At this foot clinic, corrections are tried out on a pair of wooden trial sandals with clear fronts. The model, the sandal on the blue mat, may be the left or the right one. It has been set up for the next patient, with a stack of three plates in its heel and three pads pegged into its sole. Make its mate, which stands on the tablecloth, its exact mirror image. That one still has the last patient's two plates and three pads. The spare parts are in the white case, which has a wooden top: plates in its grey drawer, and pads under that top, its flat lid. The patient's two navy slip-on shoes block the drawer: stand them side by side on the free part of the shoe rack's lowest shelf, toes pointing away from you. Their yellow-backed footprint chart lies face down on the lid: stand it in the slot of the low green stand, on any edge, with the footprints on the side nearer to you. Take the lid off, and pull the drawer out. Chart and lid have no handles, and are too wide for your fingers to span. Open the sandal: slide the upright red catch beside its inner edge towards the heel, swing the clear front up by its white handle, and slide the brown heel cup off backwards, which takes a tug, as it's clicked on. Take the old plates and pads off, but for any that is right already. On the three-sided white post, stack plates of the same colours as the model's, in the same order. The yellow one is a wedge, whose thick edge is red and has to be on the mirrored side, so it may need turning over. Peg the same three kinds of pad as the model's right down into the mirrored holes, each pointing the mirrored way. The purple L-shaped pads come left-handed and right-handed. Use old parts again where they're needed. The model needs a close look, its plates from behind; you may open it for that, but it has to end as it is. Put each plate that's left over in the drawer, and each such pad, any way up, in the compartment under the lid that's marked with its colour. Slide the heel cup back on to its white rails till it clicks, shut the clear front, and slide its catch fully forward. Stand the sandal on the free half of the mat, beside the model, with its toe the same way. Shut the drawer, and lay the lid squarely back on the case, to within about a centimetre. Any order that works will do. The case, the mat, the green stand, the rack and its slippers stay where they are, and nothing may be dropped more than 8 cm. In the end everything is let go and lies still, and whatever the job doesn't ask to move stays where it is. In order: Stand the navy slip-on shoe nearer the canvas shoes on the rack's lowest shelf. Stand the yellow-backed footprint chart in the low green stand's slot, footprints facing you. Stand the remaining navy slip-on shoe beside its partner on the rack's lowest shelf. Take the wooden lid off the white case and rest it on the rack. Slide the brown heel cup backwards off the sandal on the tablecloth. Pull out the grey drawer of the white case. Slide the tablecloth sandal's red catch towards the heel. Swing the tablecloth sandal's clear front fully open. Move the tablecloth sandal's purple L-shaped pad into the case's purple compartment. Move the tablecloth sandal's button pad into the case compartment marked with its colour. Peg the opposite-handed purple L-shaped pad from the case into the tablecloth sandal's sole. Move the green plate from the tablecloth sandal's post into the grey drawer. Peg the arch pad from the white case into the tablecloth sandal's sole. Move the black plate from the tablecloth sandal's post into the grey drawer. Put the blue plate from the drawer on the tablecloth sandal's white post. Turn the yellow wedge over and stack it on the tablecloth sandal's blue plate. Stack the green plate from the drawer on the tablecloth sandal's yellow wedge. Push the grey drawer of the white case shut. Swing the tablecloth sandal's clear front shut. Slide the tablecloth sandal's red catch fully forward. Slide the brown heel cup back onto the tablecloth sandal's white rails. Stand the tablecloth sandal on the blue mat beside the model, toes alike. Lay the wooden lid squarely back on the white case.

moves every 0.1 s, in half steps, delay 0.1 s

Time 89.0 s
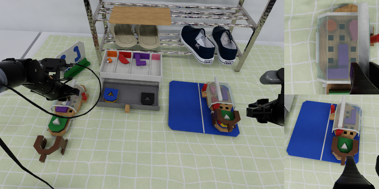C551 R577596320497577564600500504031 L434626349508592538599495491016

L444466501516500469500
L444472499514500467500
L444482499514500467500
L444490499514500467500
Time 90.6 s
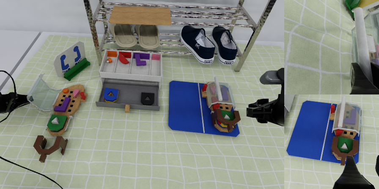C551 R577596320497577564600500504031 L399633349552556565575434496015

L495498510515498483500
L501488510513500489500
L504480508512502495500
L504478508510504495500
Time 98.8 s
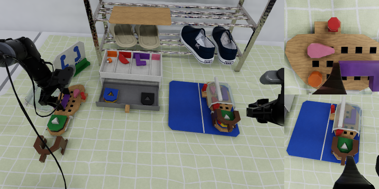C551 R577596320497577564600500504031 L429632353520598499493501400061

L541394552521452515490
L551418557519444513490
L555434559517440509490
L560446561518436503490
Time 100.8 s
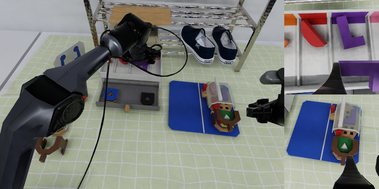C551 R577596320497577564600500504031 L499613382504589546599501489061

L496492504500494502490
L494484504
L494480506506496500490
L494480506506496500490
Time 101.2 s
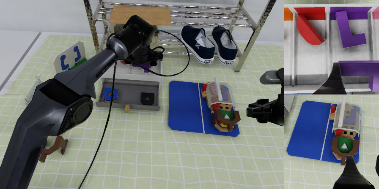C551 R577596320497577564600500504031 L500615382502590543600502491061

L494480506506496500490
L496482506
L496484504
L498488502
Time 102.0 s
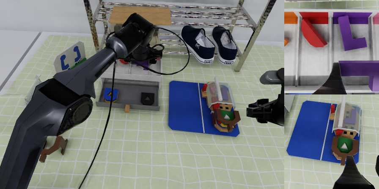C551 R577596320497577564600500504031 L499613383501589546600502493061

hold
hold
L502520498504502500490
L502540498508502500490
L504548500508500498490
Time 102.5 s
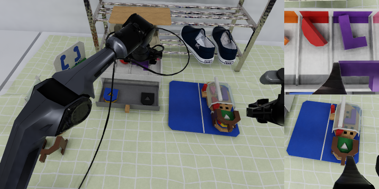C551 R577596320497577564600500504031 L499614382501589546600503493061

L506546504506500498490
L506526506
L504510506
L504504504
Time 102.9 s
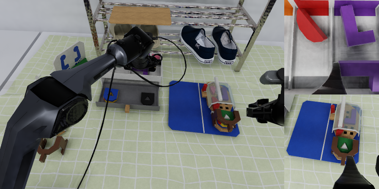C551 R577596320497577564600500504031 L499620382500588548600503494061

L504504502
L504504502
L502504502
L502504502
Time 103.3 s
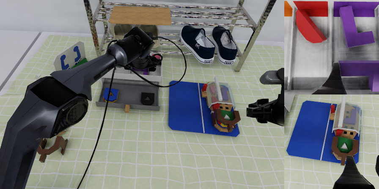C551 R577596320497577564600500504031 L499621382501587549600503493061

hold
hold
hold
hold
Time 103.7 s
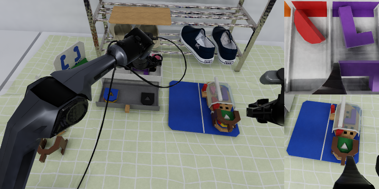C551 R577596320497577564600500504031 L499621382501587549600502493061

L500500500500500500514
L500500500500500500510
L500500500500500500508
hold
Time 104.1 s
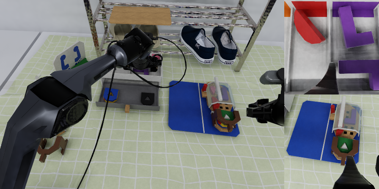C551 R577596320497577564600500504031 L499621382501587549600502493071

hold
hold
L498474500504500496500
L498448500508500494500
L494426500512500491500
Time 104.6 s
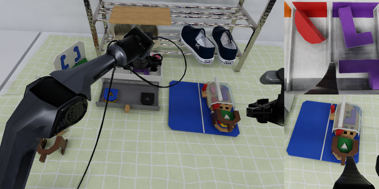C551 R577596320497577564600500504031 L499619382502587550600502493071

L488416501513498489500
L446440505505488490500
L407468511498478492500
L368496512490466493500
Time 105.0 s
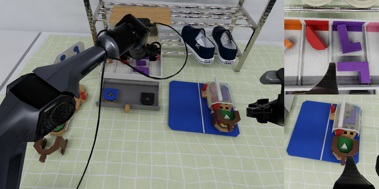C551 R577596320497577564600500504031 L496607382505583555600497495071

L352512509485460491500
L352524497483460491500
L355532488481460491500
L361544480479460491465
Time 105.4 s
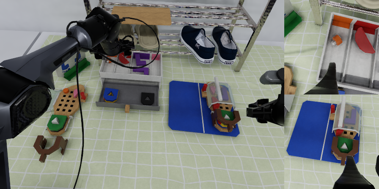C551 R577596320497577564600500504031 L472608383496587550598495517071

L364552474477460491465
L372564463475460491479
L375572457473460492500
L383576449473460492500
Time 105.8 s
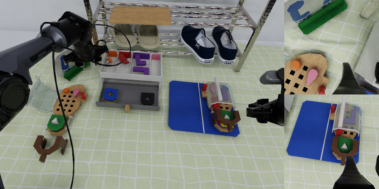C551 R577596320497577564600500504031 L449616379489592537592496539037

L386578442471460492500
L405566443475464491500
L421556446479468491500
L456534462486480495500
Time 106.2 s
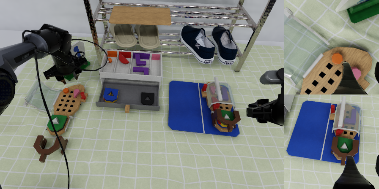C551 R577596320497577564600500504031 L431627370485597521582501557037

L481516481494488496500
L496506492498494496500
L500504494
L502504496
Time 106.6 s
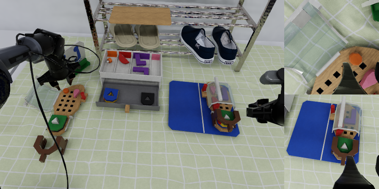C551 R577596320497577564600500504031 L427630367484597516578502562037

L502502498
hold
hold
hold
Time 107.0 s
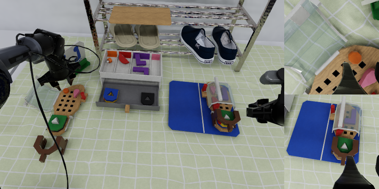C551 R577596320497577564600500504031 L428630367485598516578501563037

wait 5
L494522504498500498500
L490542509498498494500
L491552511
L495554510
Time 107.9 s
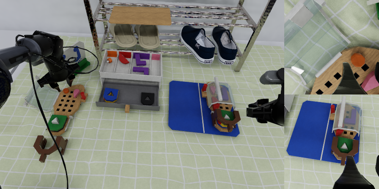C551 R577596320497577564600500504031 L426633367487598514576501565037

L500538506
L502522502
L500512502
L500508500
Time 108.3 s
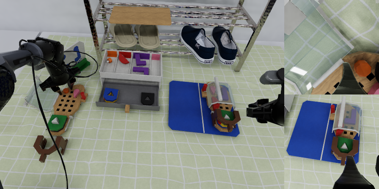C551 R577596320497577564600500504031 L426638368488598514576500565037

L500508500
L502508500
L500508500
L500506500
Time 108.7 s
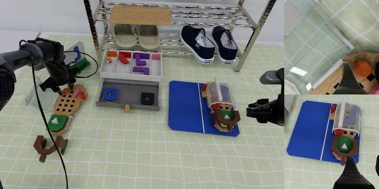C551 R577596320497577564600500504031 L426638368488598515576500565037

hold
hold
hold
hold
L500500500500500500463
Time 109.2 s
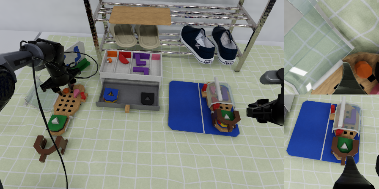C551 R577596320497577564600500504031 L426639368488598515576500564037

L500500500500500500463
L500500500500500500479
L500500500500500500482
L500500500500500500482
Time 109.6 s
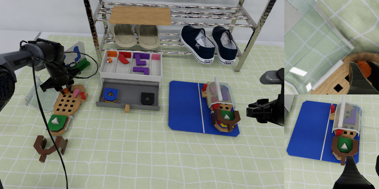C551 R577596320497577564600500504031 L426639368488598515577500564019

L500500500500500500482
L500478500
L500456500
L521426511504512500490
L542398526508522502490
L577388542514540503490
L609392550516556503490
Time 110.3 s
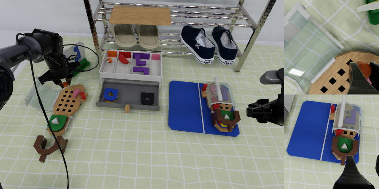C551 R577596320497577564600500504031 L428630371489598517581499559019

L635406546516566505490
L647418542514570505490
L650444529510572507490
L651462519507572510490
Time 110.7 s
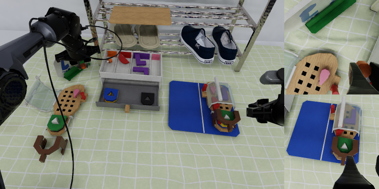C551 R577596320497577564600500504031 L449615380495595530597496526019

L619488509504556508490
L586508501502540506490
L546510497500520504490
L522500501502508502490
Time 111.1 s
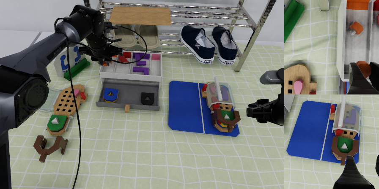C551 R577596320497577564600500504031 L467615381501595532600500495019

L512490503
L510486503
L510486503
L510486503
L510488503
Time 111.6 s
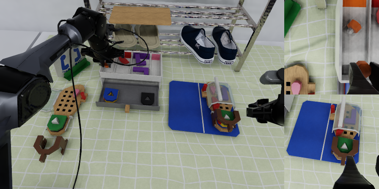C551 R577596320497577564600500504031 L468616381501595531600501494019

L506490504
L502494502
hold
hold
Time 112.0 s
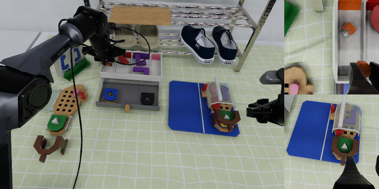C551 R577596320497577564600500504031 L469615382502594533600500493019

hold
L498516502
L498534502
L498544500
L496546500
L496532500
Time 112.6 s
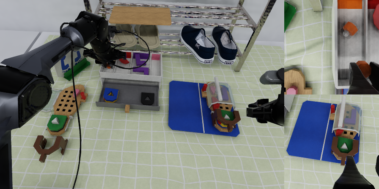C551 R577596320497577564600500504031 L469618382503594534600500492019

L496520498
L496514498
L496512496
L496512496
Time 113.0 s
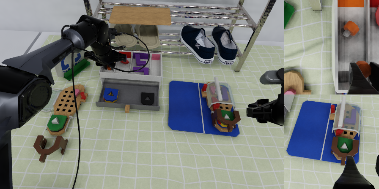C551 R577596320497577564600500504031 L469620382503594534600500492019

L496512496
L496510498
L496508498
L498506498
L498504500
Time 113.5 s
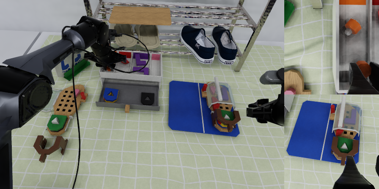C551 R577596320497577564600500504031 L469621382502594533600500493019

hold
hold
hold
hold
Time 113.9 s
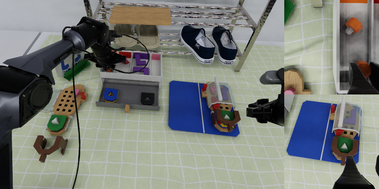C551 R577596320497577564600500504031 L469622382502594533600500493019

hold
L500498500502500498514
L500498500502500498511
L500498500500500500508
L502496500
L502494498
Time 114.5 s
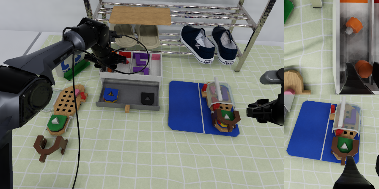C551 R577596320497577564600500504031 L469622382502594533600500493029

L500496498
L498470500506500498500
L498444500512500495500
L506422502518498495500
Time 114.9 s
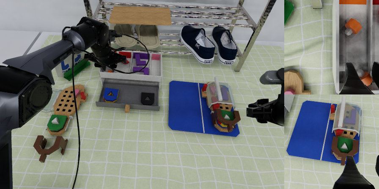C551 R577596320497577564600500504031 L469620382503594535600500493029

L512414501520496495500
L547456513522488501500
L588494525524482507500
L624518527531478508500
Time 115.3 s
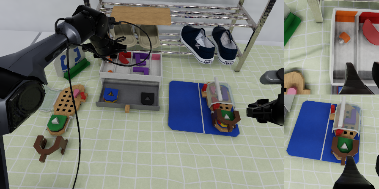C551 R577596320497577564600500504031 L472609383502589545600499498029

L638534524534478506500
L629530517534484500527
L617518511534488496527
L573506508524494497514
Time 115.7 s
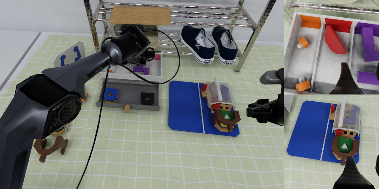C551 R577596320497577564600500504031 L493615386492580559600503509047

L536500506514496497500
L514498505506500500500
L504498508
L502500506
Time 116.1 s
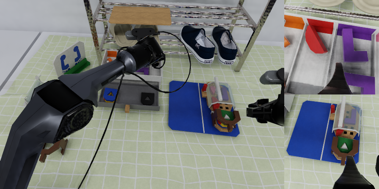C551 R577596320497577564600500504031 L501616386492575565599501511055

L500502504
hold
hold
hold
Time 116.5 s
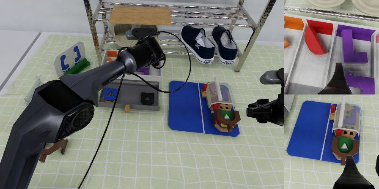C551 R577596320497577564600500504031 L501616387492575565599502511055

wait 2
L499514522502500500500
L497528544
L494542542
L492548531
L497534514
